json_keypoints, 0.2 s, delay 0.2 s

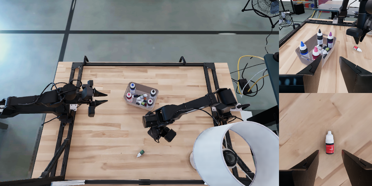R -98 -70 62, -12 12 -98, 67 74 1, 36. L 43 210 193, 15 -93 -34, -99 -17 0, 27. Camera -293 31 1006, 41 0 -91, 0 -100 0
{"right": {"points": [-83.4, -84.6, 180.7, -116.8, -90.3, 62.2, -79.4, -49.0, 62.8]}, "left": {"points": [24.1, 321.6, 233.7, 19.4, 206.2, 193.5, 65.9, 214.0, 193.3]}}

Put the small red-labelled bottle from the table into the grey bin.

{"right": {"points": [-84.2, -82.3, 140.2, -117.1, -88.1, 21.7, -79.7, -46.7, 22.4]}, "left": {"points": [24.1, 321.6, 233.9, 19.8, 206.2, 193.8, 65.2, 213.8, 193.5]}}
